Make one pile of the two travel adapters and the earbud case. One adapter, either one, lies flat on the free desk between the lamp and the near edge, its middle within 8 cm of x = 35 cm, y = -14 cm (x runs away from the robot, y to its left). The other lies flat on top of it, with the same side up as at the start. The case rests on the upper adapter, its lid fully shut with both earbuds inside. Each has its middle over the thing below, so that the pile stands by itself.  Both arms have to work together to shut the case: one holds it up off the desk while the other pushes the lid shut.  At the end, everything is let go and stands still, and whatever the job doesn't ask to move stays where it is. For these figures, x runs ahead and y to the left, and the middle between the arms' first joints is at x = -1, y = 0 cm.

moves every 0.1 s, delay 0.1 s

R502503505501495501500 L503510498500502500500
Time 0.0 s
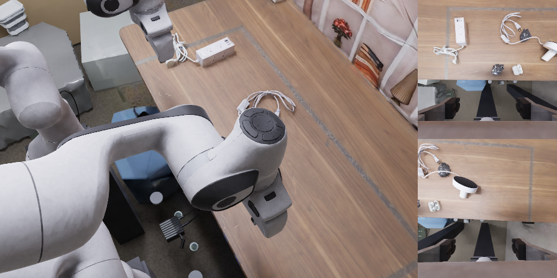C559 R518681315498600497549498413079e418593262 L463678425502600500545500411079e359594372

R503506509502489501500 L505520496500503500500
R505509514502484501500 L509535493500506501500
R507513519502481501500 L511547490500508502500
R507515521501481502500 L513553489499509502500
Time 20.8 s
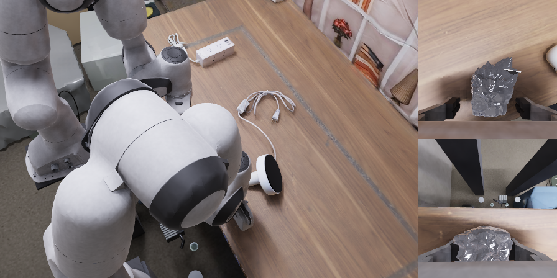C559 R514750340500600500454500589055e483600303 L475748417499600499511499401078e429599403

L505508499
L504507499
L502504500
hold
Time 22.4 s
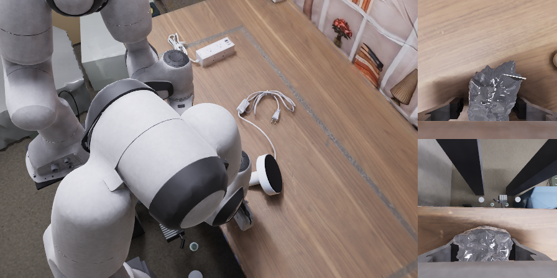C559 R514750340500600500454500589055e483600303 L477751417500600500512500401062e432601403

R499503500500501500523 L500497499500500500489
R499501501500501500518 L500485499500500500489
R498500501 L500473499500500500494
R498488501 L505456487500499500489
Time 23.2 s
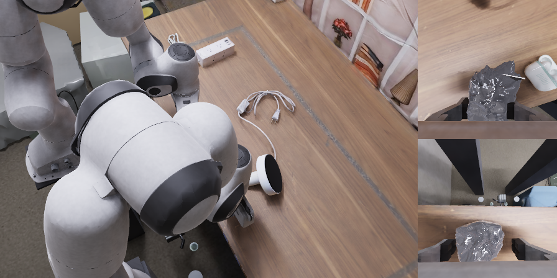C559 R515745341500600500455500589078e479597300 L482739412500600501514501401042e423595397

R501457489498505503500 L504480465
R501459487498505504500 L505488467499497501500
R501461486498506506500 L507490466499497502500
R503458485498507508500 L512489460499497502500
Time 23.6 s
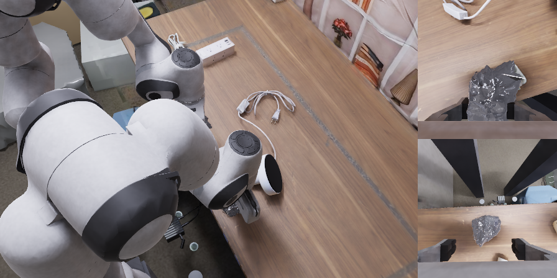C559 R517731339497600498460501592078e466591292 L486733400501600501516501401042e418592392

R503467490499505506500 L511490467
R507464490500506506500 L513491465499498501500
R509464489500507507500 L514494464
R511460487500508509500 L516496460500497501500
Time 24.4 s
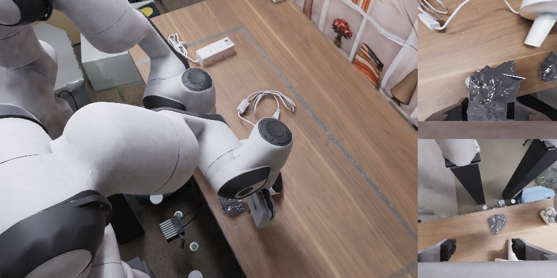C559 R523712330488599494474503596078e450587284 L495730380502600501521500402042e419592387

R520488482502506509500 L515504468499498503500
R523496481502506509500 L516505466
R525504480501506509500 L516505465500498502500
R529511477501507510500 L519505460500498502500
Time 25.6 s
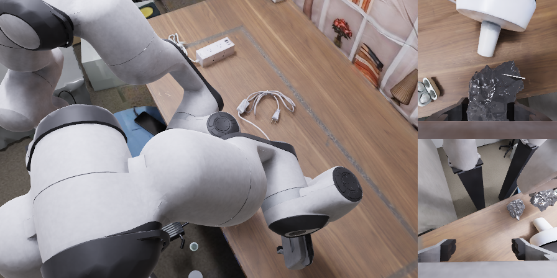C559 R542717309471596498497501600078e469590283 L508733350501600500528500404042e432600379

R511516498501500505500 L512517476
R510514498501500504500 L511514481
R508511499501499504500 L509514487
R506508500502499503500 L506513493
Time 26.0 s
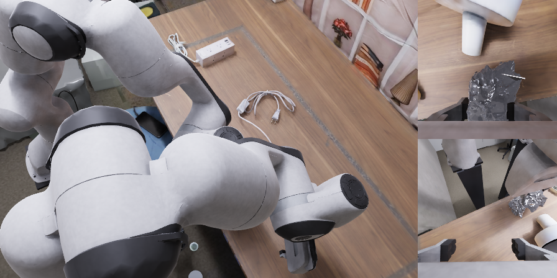C559 R544720308469595498499501600078e473592284 L511738343501600500529500404042e437603376

R505506502502498503500 L504512497
R504505502502498502500 L503511499
R504505502502498502500 L503511498
R503505502502498502500 L503511498499499500500
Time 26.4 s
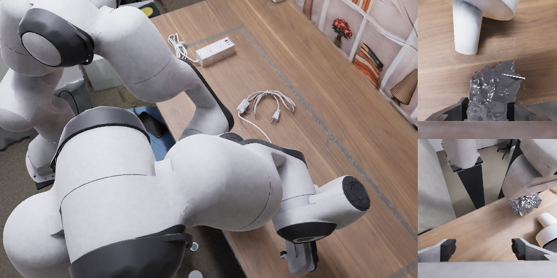C559 R544720307469595498499501600078e474592284 L512741343500600501529501404042e440606375

R503505502502498502500 L503510497
R503505502502498502500 L503507497
R503505502502498502500 L503504497
R503505502502498502500 L503502498
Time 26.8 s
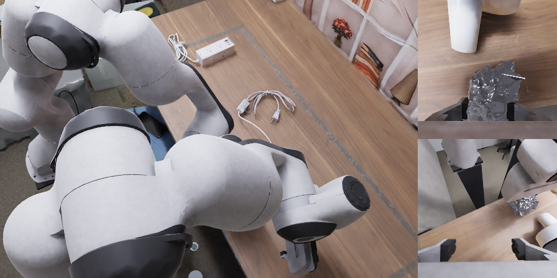C559 R544720307469595498499501600078e474592284 L512744342500600500530500405042e442607375

R503505502501499502500 L503501498
R503504503 L502500498
R501503503 L502501498
R500501504 L501501499
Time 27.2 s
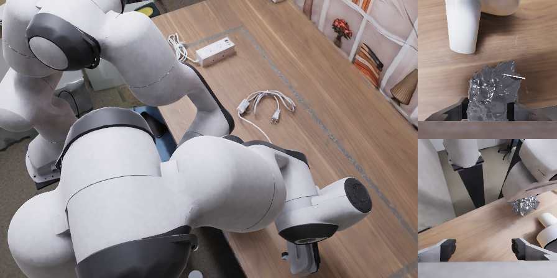C559 R545722307468595499498501600078e476592284 L512744342500600500530500405042e442607375

R499500503
R499499503
R499499503
R499499503
R499499502
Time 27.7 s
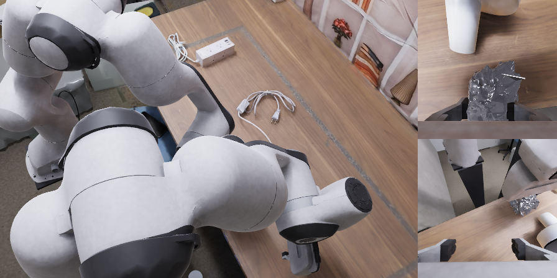C559 R545722308468595499497501600078e476593284 L512744342500600500530500405042e442608375

hold
hold
hold
hold
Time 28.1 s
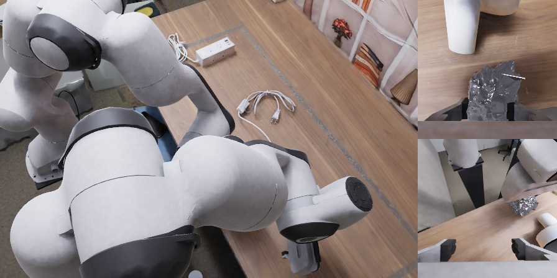C559 R545722308467595498497501600078e476593284 L512744342500600500530500405042e443608375

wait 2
L501502498
L501504497
L501505497
L501505498
R497493510501503502494 L501503499500500500536
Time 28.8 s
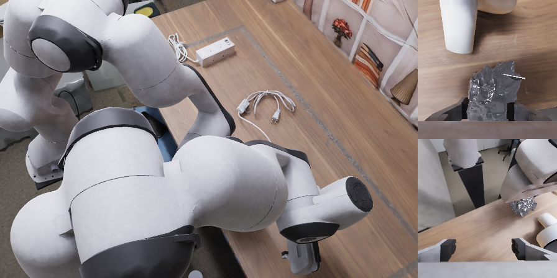C559 R545722308467594498497501600078e476593284 L513745341500600500530500404042e443608374

R494486518501505504494 L501501500500500500536
R491478529500508506489 L501500501501500500527
R490472535500510507489 L500499501501500500506
R488469538499511507494 L500498501
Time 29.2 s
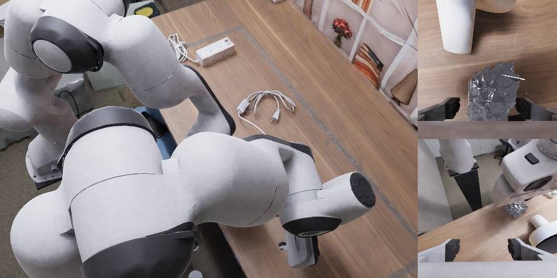C559 R543719313462593502502499600059e476593284 L513745341500600500529500404079e443609374

R486471541499512507489 L500489501
R484474542499512506489 L500480501
R484477542499512506489 L499472502
R483483543500512506489 L491465504501505500500
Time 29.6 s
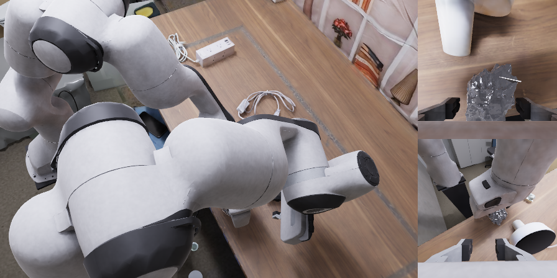C559 R540712326455589507513499599037e475593286 L514744341501600500529499404079e443608374

R483488543500512507489 L483460506501510500500
R483493543500512507489 L477459508501514499500
R484497544500512507492 L464467515501518499500
R485500546500512508489 L455476522501519499500
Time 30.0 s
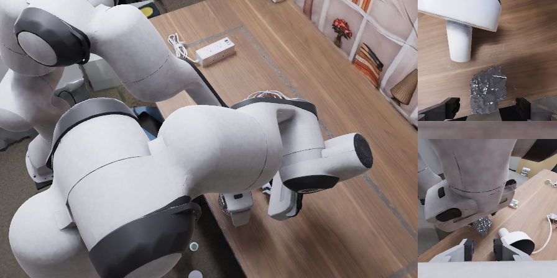C559 R535708339449585514524498597018e475593288 L514736340503600500522499402079e438604375

R486502546500511508495 L450484526501520498500
R486507546501511508500 L452488532501521497500
R487510545501512508495 L455490537501521496500
R487513544501512508500 L458491540501521496500
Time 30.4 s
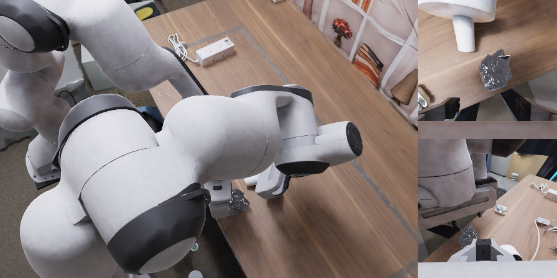C559 R530708353444580522535498594000e477594291 L504734345504600500504499400079e431599378

R489519543501512507500 L462490545500521496500
R490524543501512506500 L464490547500522496500
R491527541501512506500 L466490547500521496500
R493526534501511505500 L467491548500520496500
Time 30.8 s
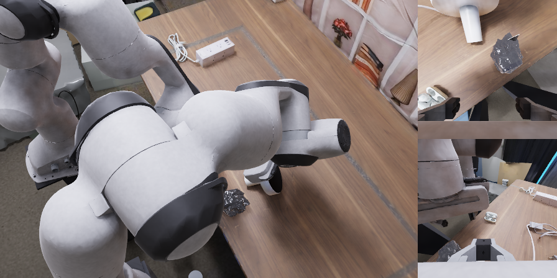C559 R526712366440574531545499589000e482597295 L496733356508600498484499401079e425595382

R495523528500509504500 L467491549500520496500
R497518521500507502500 L468492545500519497500
R500511514499505501500 L472494547500520496500
R501506508498504499500 L475497548500521496500
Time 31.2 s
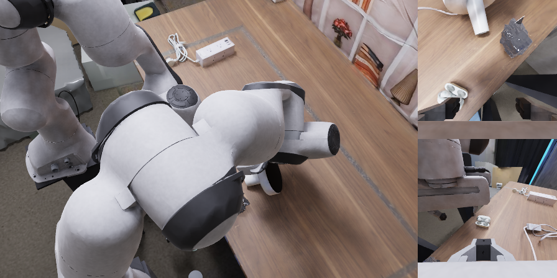C559 R523718374439569538552499586000e487601298 L491733369510599494465498406079e421593386

R502503504498503498500 L479498543500519496500
R501502502498503498500 L484503542501518497500
R501502502498502498500 L489505537501517497500
R500502501498502498500 L493507532500515498500
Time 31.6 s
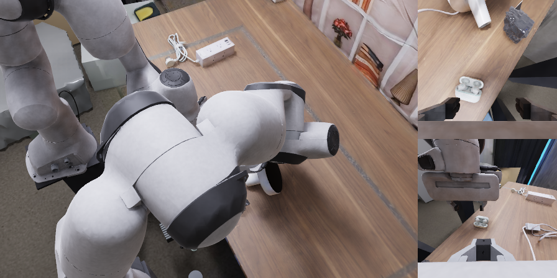C559 R524719375439569539553499585000e488602298 L488734381513599491448499415079e420593390

R500502501498502498500 L494509526499513498500
R500502501498502498500 L495510520499510499500
R500502501498502498500 L497510515499508499500
R500502501498502498500 L498509512499507500500
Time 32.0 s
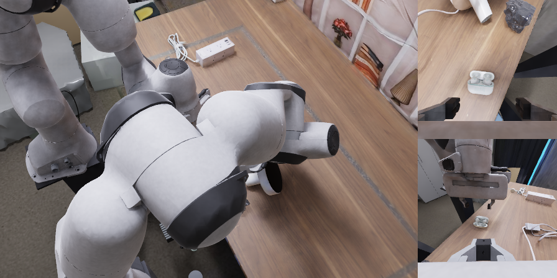C559 R524719375439569539553499585000e488602298 L488735389514599490438501421079e420593394

R500502501498501498500 L499508509499507500500
L500508509498507500500
R499501499 L500508510498506500500
R499501497 L500508511498506500500
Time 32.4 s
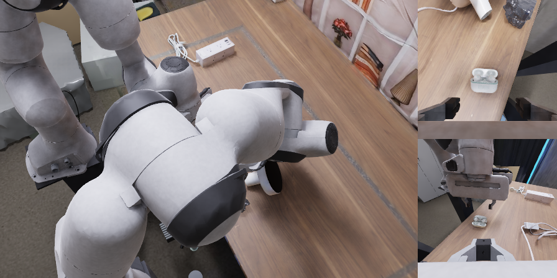C559 R524719376440570539554499584000e488602299 L488737392514598489434500425079e422594397

R500501497 L499507509499505500500
R500501496 L499506506499505500500
R500501496 L498504503499504500500
R499501496 L497503502499503500500
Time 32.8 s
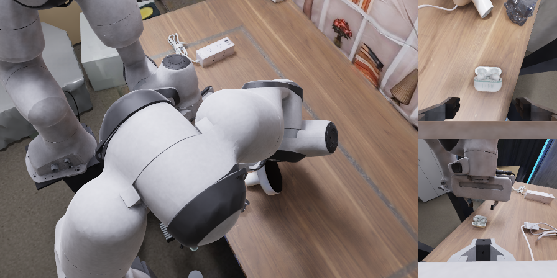C559 R524719376440570539554499584000e488602299 L489738394514598487433500426079e423595399

R499501497 L497503502
R499501497 L497503502
R499501497 L496503502
R499501497 L496503502
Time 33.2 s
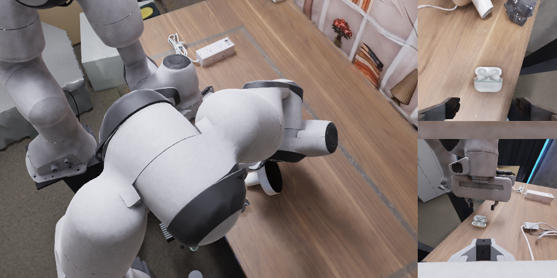C559 R524719376440570539554500584000e488602299 L489738394514598487432500426079e423595400

R499501497 L496503502
R499501497 L496503502500503500500
R499500497 L496503502500503500500
R499500497 L497502502
R499499498 L497502502
R500499498 L497502502
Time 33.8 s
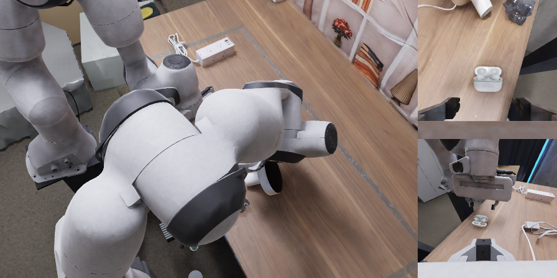C559 R524720376440570538554500584000e488602299 L489738394513598487432500427079e424595400

R500498499 L497502502
R500498499 L497502502
R500498499 L497502502
R500498499 L497501501
R500498499 L497501500
R500498499 L498500500
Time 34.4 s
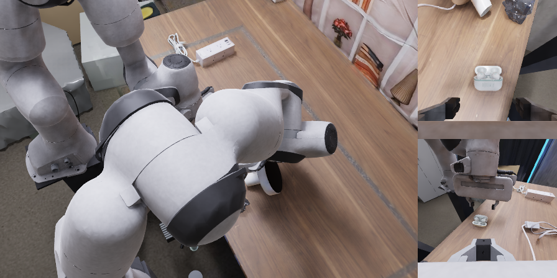C559 R524720376440570538554500584000e488602299 L489739395513598487431500428079e424596401

R500498499
R500498499
R500498499
hold
hold
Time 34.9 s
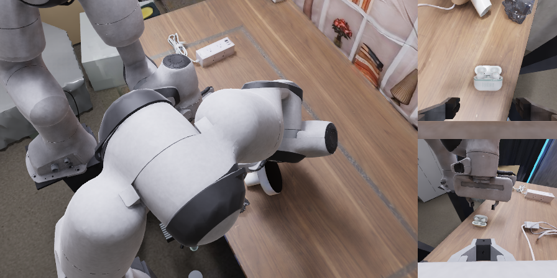C559 R524719376441571539554500584000e488601299 L489739395513598487431500428079e424596401

hold
R499501498 L498500500
R499501498 L498500500
L498500500
L498500500
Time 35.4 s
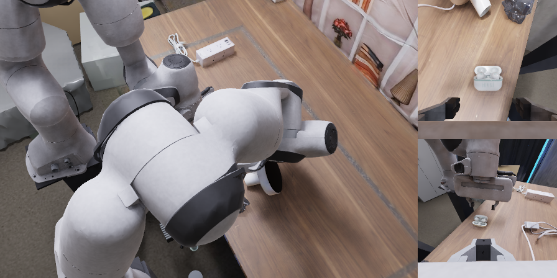C559 R524719376441571538554500584000e487601299 L488739394513598487430500428078e424596401

hold
L503508495
L508515491
L509517491
L511520489
L513520490
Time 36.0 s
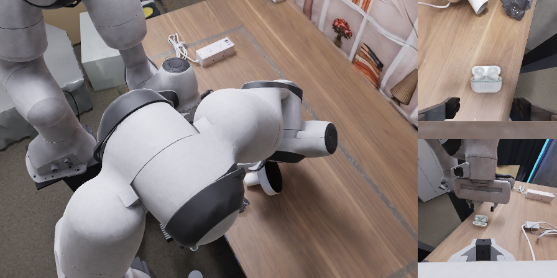C559 R524719376441571538554500584000e487601299 L488741394514598487429501430078e426597401

L515518492
L514516494
L513512496
L511510497
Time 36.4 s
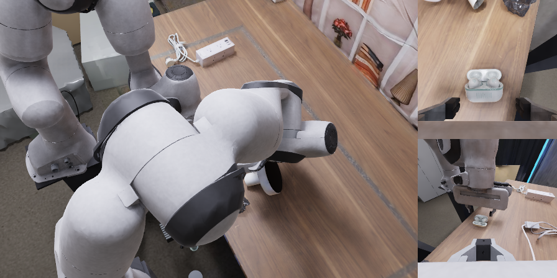C559 R524719376441571538554500584000e487601299 L490746391513598487429500430078e432601402

L510510497
L510510497
L510511497
L510510497
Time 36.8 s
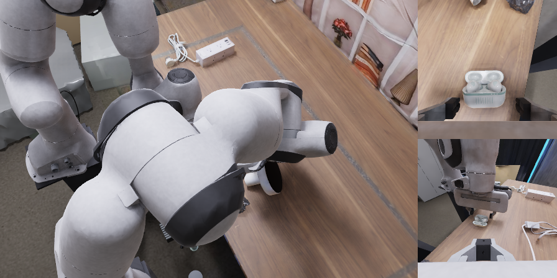C559 R524719375441571538554500584000e487601299 L491748390513598486429500430078e435602403

L509507498
L509505498
L508503499
L508502499
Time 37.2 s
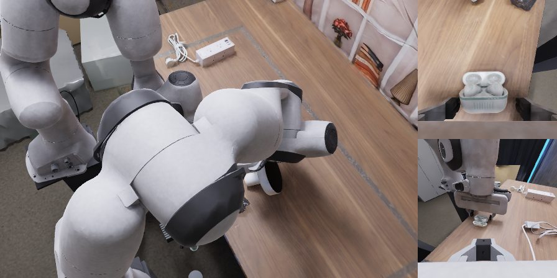C559 R524719375441571538554500584000e487601299 L491750390513598486429500430078e437604403

L508501499
L508501499
L508501499
L507501499
L507502499
L506502499
L505502499
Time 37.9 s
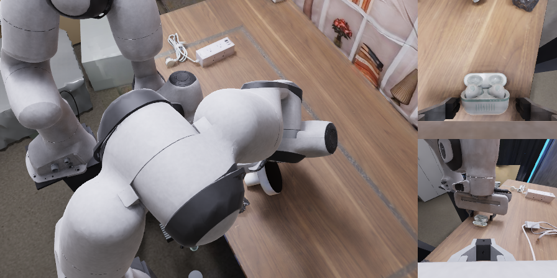C559 R524719375441571538554500584000e487601299 L492750390513598486429500429078e437604403

L505502500
L505501500
L504501500
L503501499
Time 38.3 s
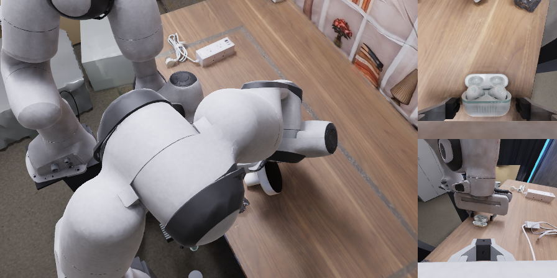C559 R524719375441571538554500584000e487601299 L492750390513598487430500429078e438604403

L503501499
L503501499
L503501499
L503501500
L502501500
L502501500
hold
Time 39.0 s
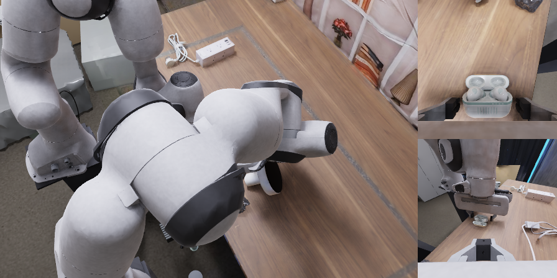C559 R524719375441571538554500584000e487601299 L493750390513598487430500428078e438604402

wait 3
L501500499500500500494
L501499499500500500494
L500500500500500500489
L500500500500500500489
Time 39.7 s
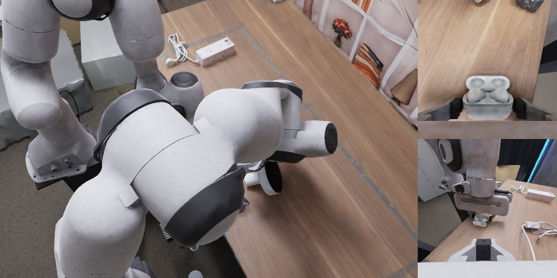C559 R524719375441571538554500584000e487601299 L493750390514598487430500428068e438605402

L500499500500500500494
L500498500500500500489
L500488500500500500494
L501478500500500500494
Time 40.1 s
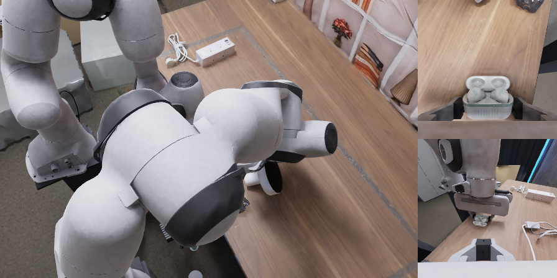C559 R524719375440571538554500584000e487601299 L493750390514598487430500428060e438604403

L506464499497496497494
L511451498493493493504
L510449500493491492500
R495505503 L508452505494490492500
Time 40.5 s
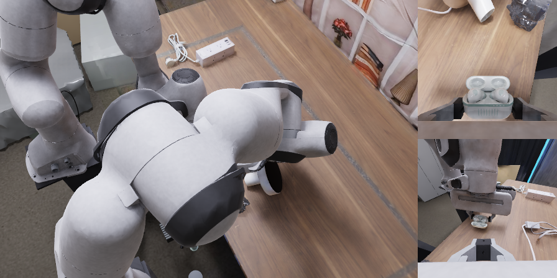C559 R524719375440571538554500584000e487601299 L498744387519597483433500426060e434602405

R492509506 L504461507495491494500
R489513507 L502468504496492495500
R488515509 L500473502497493496500
R490515510 L497480502499494497500
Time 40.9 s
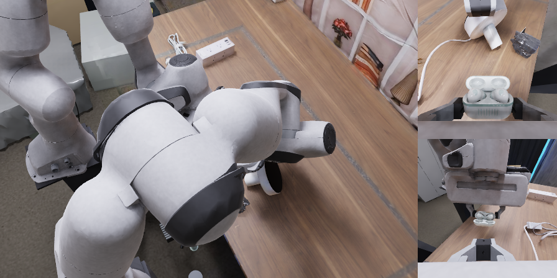C559 R522720375440571537553501585000e487601299 L504733387529593477440499420060e426599411

R491516511 L496484502500495498500
R492517512 L494488503501496498500
R493517512 L494489503501496499500
R493516512 L494490504501496499500
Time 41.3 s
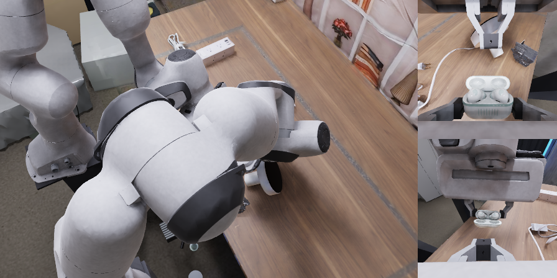C559 R520722376439571536552501585000e487602300 L506729387532591475442498418060e423599413

R493516512 L493491504501496499500
R493515513502503500500 L494491504501496499500
R493514512502503500500 L493492504501497499500
R495512512502503500500 L492494504502497499500
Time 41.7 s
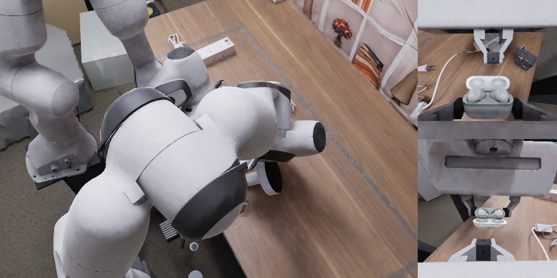C559 R518724377439571535552502585000e488603301 L507726387535590475444498417060e422598413

R497510511502503500500 L491496504
R498509510502503500500 L490498503
R498508510502503500500 L489499503
R499508510502503500500 L489499503
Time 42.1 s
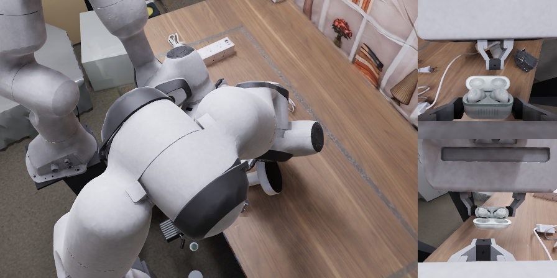C559 R517725377439571535552502586000e489603301 L508725387536590475445499416060e421598414

R499508510502503500500 L489499503
R499508510502503500500 L489499503
R499508510502503500500 L489499503
R499508510502503500500 L489499503
R498507509502503500500 L489499503
R499505506 L491499504
R500502503 L494499505503501501500
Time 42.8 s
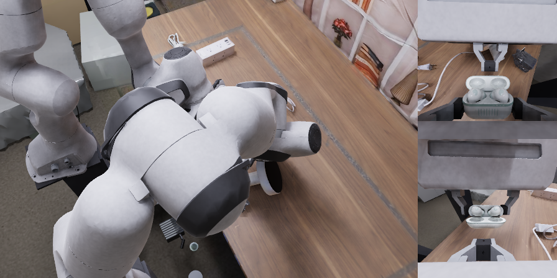C559 R517727379440571537554501584000e489604302 L506726386536590475447498415060e421598413

R501500502 L497498505503502500500
R502499501 L498498504
R502499501 L499498504
R502499501 L498499503
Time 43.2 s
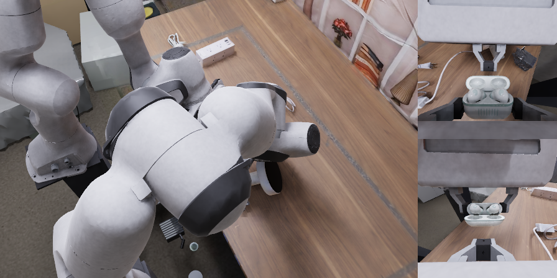C559 R517727380440571537554501584000e490604302 L505726387536590476447499415060e420597413

R501499501 L498499503
R501499501 L498499503
L499499503
L499498504
L499498503
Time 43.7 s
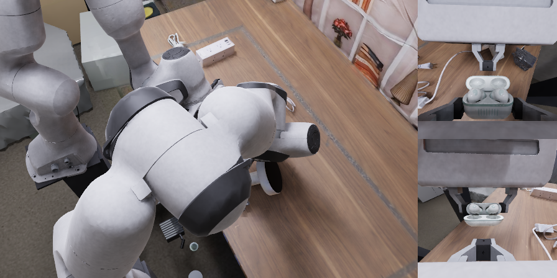C559 R517727380440571538554501584000e490604302 L505726387536590476447499415060e420597413

L499499503
L499499503
L499499502
L499499502
R498502502 L499499502
R496504505 L499499502
R492508507 L499499502
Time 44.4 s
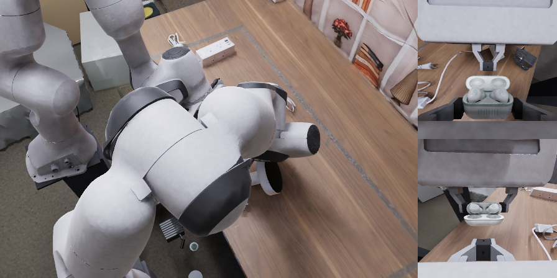C559 R517727380440571538554500584000e490604303 L505725387536590477447499415060e420597412

R489513508 L499500502
R489513507
R489511506
R490505504
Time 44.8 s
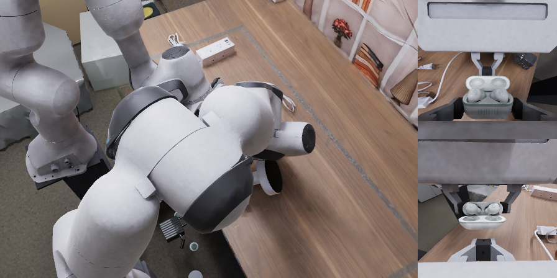C559 R515730382441570539555500584000e490605304 L505725388536590477446501416060e420597412

R492500503
R493495503
R493491502
R494488501
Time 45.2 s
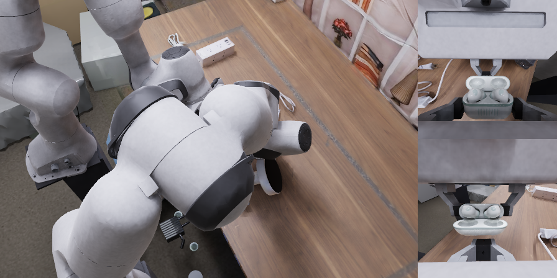C559 R513730384440570539554500584000e491606304 L505725387536591477446500416060e420597412

R494484500
R495481499
R494479498
R493480497
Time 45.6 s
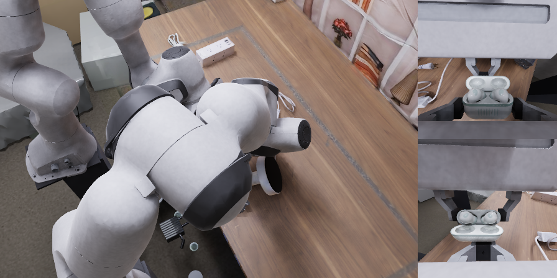C559 R513728385441570539554498584000e490605304 L505725387536591477446500416060e420597412

R492482496
R491483496
R490485496
R490488496
